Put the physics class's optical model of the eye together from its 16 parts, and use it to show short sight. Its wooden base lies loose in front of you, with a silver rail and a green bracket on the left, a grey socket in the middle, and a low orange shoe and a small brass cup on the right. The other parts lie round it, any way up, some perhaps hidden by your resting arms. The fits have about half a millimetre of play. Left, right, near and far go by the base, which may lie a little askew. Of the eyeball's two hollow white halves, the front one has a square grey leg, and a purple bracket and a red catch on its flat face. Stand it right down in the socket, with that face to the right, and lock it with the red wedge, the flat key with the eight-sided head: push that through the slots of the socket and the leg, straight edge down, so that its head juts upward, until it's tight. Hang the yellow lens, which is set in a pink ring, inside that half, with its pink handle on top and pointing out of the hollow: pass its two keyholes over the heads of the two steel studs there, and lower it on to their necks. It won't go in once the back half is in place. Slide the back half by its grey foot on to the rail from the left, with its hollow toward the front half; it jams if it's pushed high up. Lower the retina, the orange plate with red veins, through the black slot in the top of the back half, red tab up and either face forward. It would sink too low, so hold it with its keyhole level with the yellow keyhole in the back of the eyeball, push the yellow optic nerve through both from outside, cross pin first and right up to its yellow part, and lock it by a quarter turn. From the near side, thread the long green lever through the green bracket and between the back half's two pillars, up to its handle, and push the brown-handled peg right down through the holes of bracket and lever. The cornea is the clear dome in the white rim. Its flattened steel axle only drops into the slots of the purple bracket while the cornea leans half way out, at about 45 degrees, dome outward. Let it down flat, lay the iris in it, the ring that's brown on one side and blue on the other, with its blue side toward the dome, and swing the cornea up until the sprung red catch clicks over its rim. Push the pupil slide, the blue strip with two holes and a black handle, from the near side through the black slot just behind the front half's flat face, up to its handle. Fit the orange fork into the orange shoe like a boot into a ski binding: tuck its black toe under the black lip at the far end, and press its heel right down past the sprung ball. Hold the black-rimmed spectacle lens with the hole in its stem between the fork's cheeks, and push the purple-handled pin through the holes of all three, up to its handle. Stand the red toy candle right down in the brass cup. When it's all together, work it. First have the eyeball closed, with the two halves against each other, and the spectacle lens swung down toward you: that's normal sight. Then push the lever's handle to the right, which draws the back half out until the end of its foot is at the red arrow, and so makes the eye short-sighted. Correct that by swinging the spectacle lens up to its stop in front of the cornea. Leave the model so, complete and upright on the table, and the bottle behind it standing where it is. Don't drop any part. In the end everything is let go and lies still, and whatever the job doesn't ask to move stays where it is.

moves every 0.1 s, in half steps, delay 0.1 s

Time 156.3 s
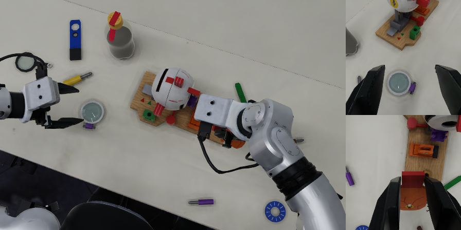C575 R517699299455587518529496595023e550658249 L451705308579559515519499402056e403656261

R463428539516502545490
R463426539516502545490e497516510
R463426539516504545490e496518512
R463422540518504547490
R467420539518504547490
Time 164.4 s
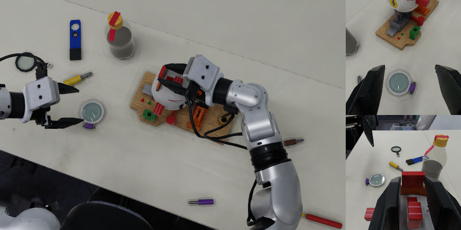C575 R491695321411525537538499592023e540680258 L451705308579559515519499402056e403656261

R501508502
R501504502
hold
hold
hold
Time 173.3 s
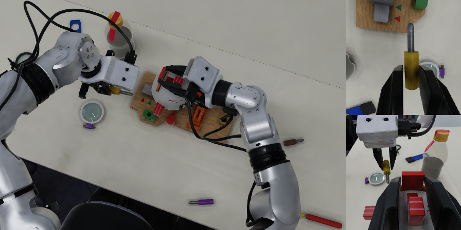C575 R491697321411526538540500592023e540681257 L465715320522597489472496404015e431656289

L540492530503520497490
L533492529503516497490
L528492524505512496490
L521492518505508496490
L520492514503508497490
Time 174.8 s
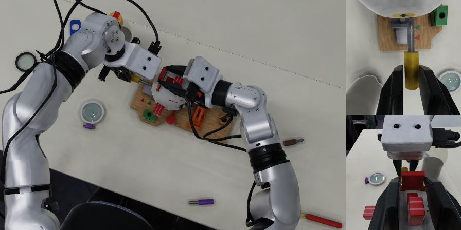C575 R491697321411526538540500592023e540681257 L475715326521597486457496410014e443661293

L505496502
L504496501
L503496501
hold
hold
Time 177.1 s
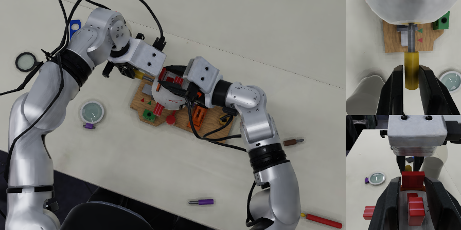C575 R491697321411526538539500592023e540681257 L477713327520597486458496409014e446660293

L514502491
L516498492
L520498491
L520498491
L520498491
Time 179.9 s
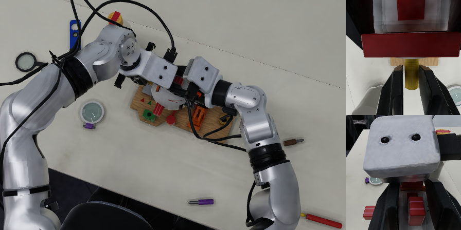C575 R491697321411526538539500592023e540681257 L483714325528596505459516410014e440656291

L501498504543502485490
L501498502543502485490
L503498501543502485490
L503498503543502485490
R501498504 L503500503545502482490
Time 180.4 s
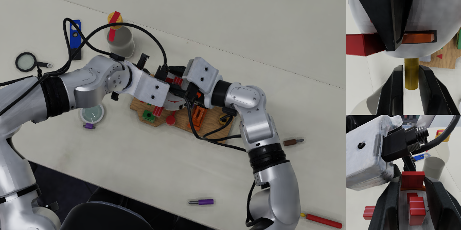C575 R491697321411526538539500592023e540681257 L483713325539586533463547420014e430656289

L503498503545502482490
L501498504547502483490
L502498506547502483490
L502498506547502483490
L501496504545502484490
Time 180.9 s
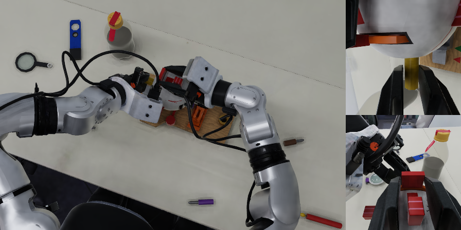C575 R491697321411526538539500592023e540681257 L483713325548568555470572437014e426659288

L501496504545502484490e487546498
L501496504547502483490e489552500
L501494504547502483490
L501494502547502483490
L500494500547502483490
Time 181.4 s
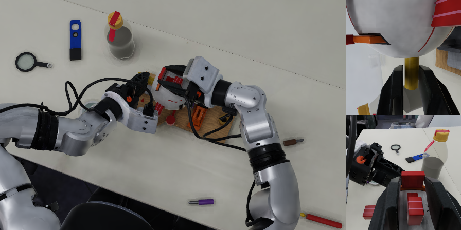C575 R491697321411526538540500592023e540681257 L484713326556538573482592466014e425669288

L500494500547502483490
L500496500547502483490
L502496499543502485490
L501496497540502486490
L501496497525502493490
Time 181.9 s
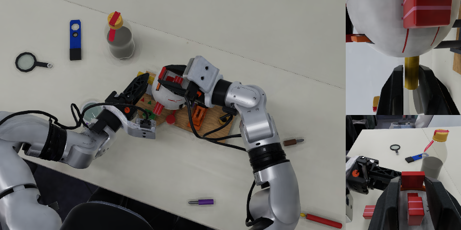C575 R492697321412526539540500592023e540681257 L484712327559509580493600494014e426678287

L501498497512502498490
L501498496
L501498496
L501498496
L501498496
L501500496
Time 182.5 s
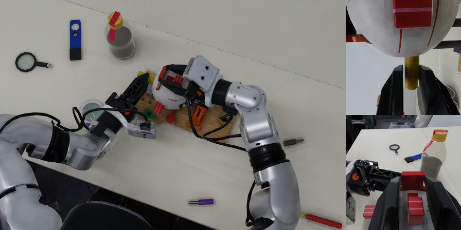C575 R492697321412526539540500592023e540681257 L484712327559507580493600497014e426680287

hold
hold
hold
hold
R500500500500500500514 L499500498502500499514
R500500500500500500513 L499500498500500500513
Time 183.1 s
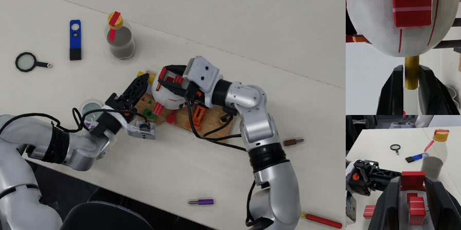C575 R491696321411526538540500592024e540681257 L484712326560506580493600498015e426680287

R500500500500500500511 L500500500500500500511
hold
hold
hold
hold
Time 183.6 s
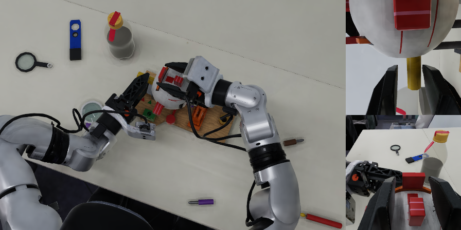C575 R491696321411526538539500592034e540681257 L484712326560505580493600498026e426680286

R511492494 L490500489
R522482490 L481500477
R531472487501500497500 L472498463496500499500
R534468488503500497500 L466500457493500498500
R530472500510502486500 L466498463481502494500
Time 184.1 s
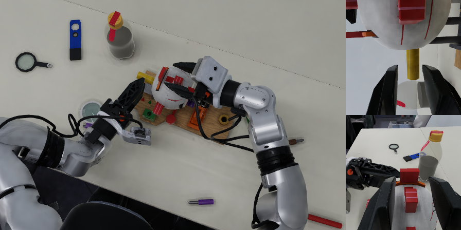C575 R497693320413528540541498591034e543678256 L480711322559507580494600496026e422678285

R526478512517504477500 L471498472470504492500
R522486522520504467500 L474498480460504489500
R524496526523506462500 L479502478455504486500
R524498527523508462500 L478502478452504485505
R528500531525510462500 L480502479452504485505
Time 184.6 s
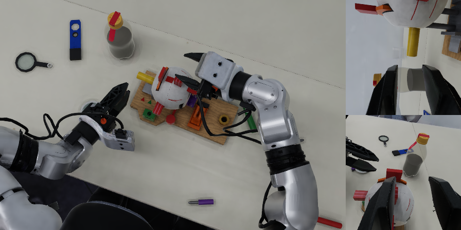C575 R502688325422539548541474587034e544673256 L472710319560524576502595469029e413669279

R525496529525508462500 L480500479452504485511
R524496527524506460500 L481502477452504485508
R524500526524504460500 L480500479452504485512
R523502524527502461500 L481498481454504484508
R520506521527498463500 L478498485454502484512
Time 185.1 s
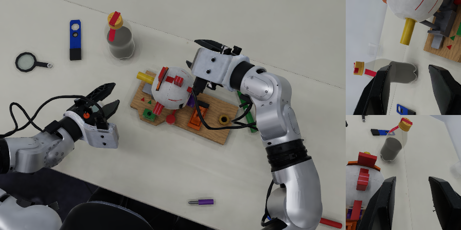C575 R506686330434548558534450580034e544669257 L467709316564539566508582443044e407661271

R517506519527496463500 L476496485454502484508
R517504519527494461500 L476496485454502484509
R520504521528494460500 L476494485454502484505
R519506519529494462500 L474494488454500484500
R517506519527494463500 L473492488455500486500
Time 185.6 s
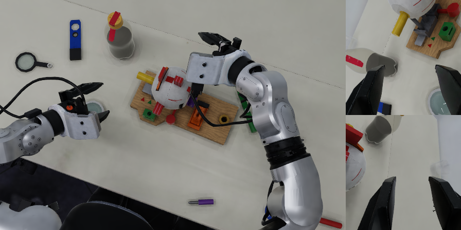C575 R509686333444551565514428568034e544667258 L462708312570553549514557419056e404657263

R516506516527492463500 L473492490457500486500
R514504514525490462500 L471492491457498486500
R507506508523486462500 L471490491456498484500
R506504506523484462500 L470488492456496484500
R503506503522480465500 L468488494456496484500
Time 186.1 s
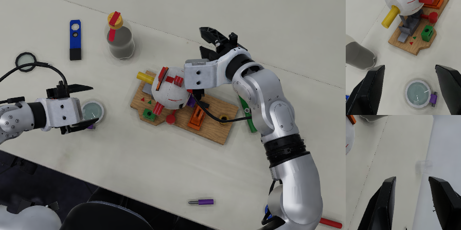C575 R510686335451552570488416553034e543666258 L457707309575559529516526405056e403656261

R505506502521480463500 L468488494457496486500
R505506502521480463500 L471490497462496488500
R502508499521480463500 L478490497466498489500
R503508497519480464500 L487494498480498492500
R504508494517478464500 L492496503492496494500
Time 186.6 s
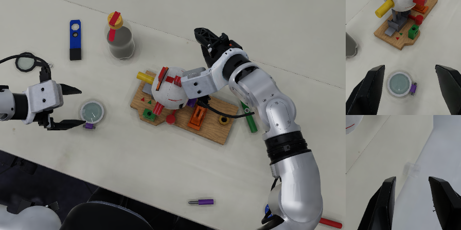C575 R509686335453552571460415535034e543664259 L452705307579559514517500402056e403656261

R507506489513474464500 L497496503
R508508487509472465500 L497496503
R511508483506474464500 L497498503
R510512481504474465500 L497498503
R510512480504472465500 L497498503
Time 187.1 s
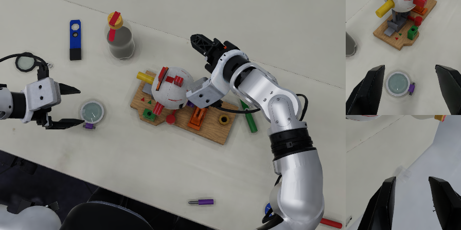C575 R508686332451558565434426516034e542660259 L452705307580559514518499402056e403656261

R512512481504474465500 L497498503
R519512476500474464500
R527512474497474463500
R538514470493476462500
R543516466489476462500
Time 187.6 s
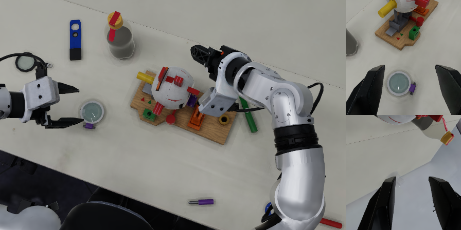C575 R511685326454570555415447496034e540653260 L451705308580558515519499402056e403656261

R545516465487476462500
R549518464485476463500
R554532462484480461500
R559542462484482461500
R558562465484486465500
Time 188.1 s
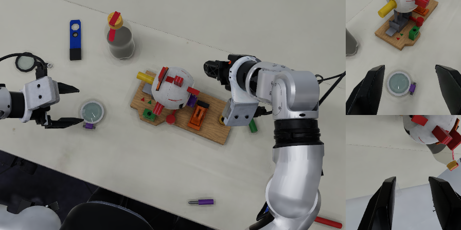C575 R518688320463582543407466484034e538649260 L451705308580558515519499402056e403656261

R557574469483490470500
R556578472484494474500
R555580474487494475500
R555580474487494475500
R555582474487494475500
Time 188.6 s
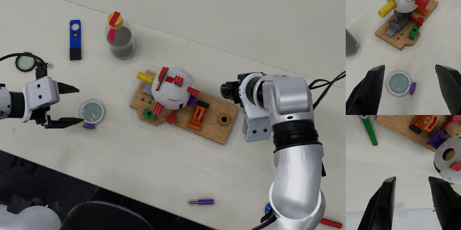C575 R527704313475592530404482478034e540652260 L451705308580558515519499402056e403656261

R543558483489498481500
R543558483491498480500
R545560482489496481500
R546566480489496481500
R543556483491496480500
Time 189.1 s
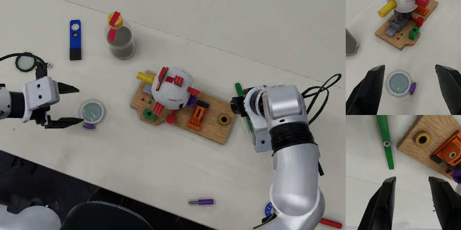C575 R533715309484596523404490474034e541656260 L451705308580558515519499402056e403656261

R536536487495500485500
R530532489495500487500
R528530488494500489500
R530532488493500487500
R526526491494500489500
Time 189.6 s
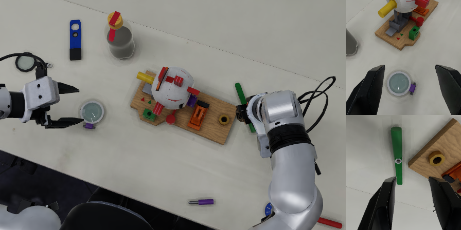C575 R536720308489597521404495472034e541658260 L451705308580558515519499402056e403656261

R528524490494502489500
R528524490497502491500
R526524491497502491500
R526522491497500491500
R523518492495500491500
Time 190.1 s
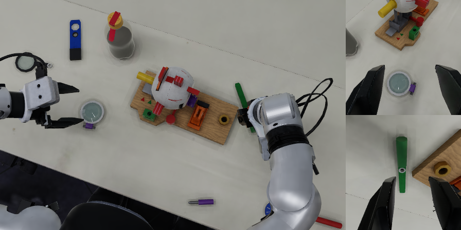C575 R538724307491598519404497471034e541660260 L451705308580558515519499402056e403656261

R521512493495502493500
R520510495497502492500
R521508495497504492500
R520508495497504492500
R519508493498502494500
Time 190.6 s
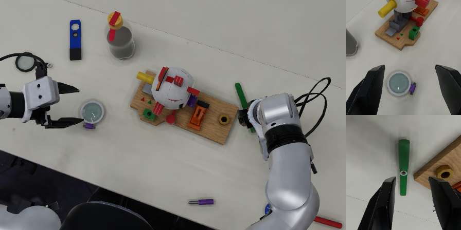C575 R539725307492598518404498471034e540660261 L451705308580558515519499402056e403656261

R515506495
R509504497
R504502499
hold
hold
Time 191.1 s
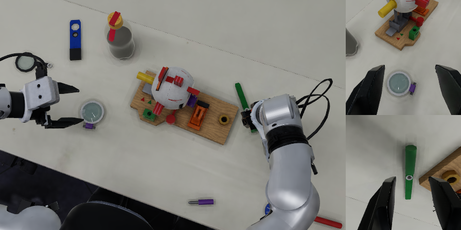C575 R540726306494598517404499472034e540661261 L451705308580558515519499402056e403656261

hold
R499516504500502500500
R498528507503502501500
R500528511
R501522510
R500518511
R503518508
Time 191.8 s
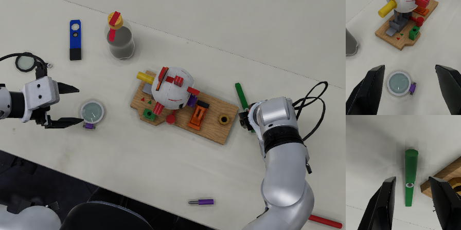C575 R540731307494598518404499472034e539665262 L451705308580558515519499402056e403656261

R502516506
R502514506
R501514504
R501514504
R503510503
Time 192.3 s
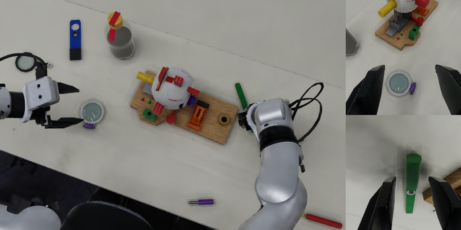C575 R540735308494598519404499472034e538667263 L451705308580558515519499402056e403656261

R501506504502502499488
R503502501502502499488
R500502500501502502492
hold
hold
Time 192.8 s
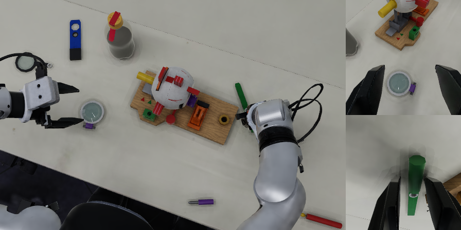C575 R540735308494598520404500473023e537668263 L451705308580558515519499402056e403656261

hold
hold
R497502499500500500477
R497502499500500500477
R495502498498498501488
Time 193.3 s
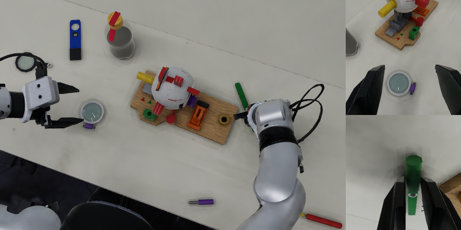C575 R540735308494598520404500473013e537668263 L451705308580558515519499402056e403656261

R495500498498498501488
R497502499498498501488
hold
hold
hold
hold
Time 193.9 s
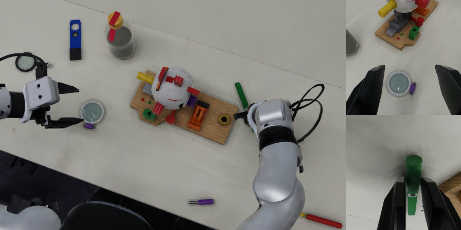C575 R540735309494598520404499474013e538667263 L451705308580558515519499402056e403656261

R499486498
R499472498
R490454484497498497490
R488440477496498495490
R469446454490494497490
R454458442486490496490
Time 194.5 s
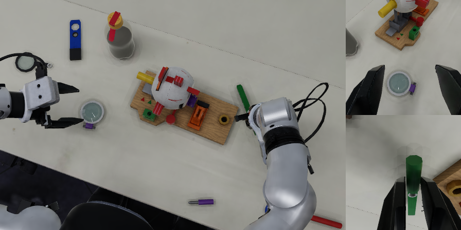C575 R539728304496599516404501472013e541662260 L451705308580558515519499402056e403656261

R450464437484490497490
R450464435484490497490
R451464434486490496490
R450464431484490497490
R448464431484490497490
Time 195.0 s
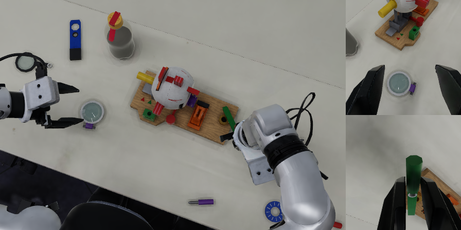C575 R531721289500600503406501467013e544655256 L451705308580558515519499402056e403656261

R448466429484490497490
R453468425482490498490
R468478450487494500490
R461482454489498500490
R454482453492502496490
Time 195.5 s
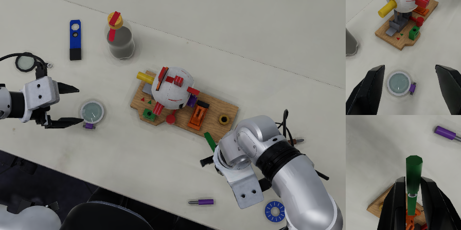C575 R523716277504600493408501462013e544649254 L451705308580558515519499402056e403656261

R443478441490502497490
R433488447492512496490
R426494458498520494490
R420496465502526493490
R420496467502530493490
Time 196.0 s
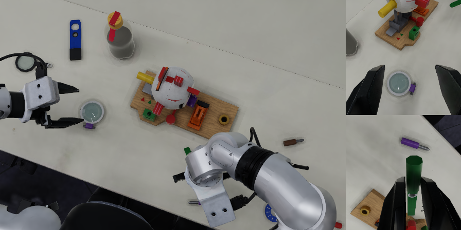C575 R507713267508599491405505470013e536643257 L451705308580558515519499402056e403656261

R417498470504532492490
R419498473506532494490
R446496485506522498490
R476496493503512501490
R494496502
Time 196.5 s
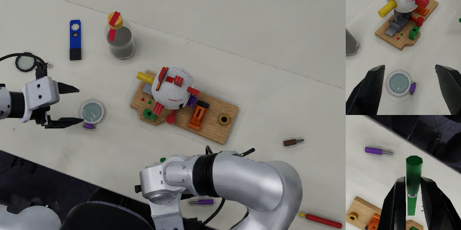C575 R495713263510599491402509484013e528641262 L451705308580558515519499402056e403656261

R496496501
R496496501
R496496501
hold
hold
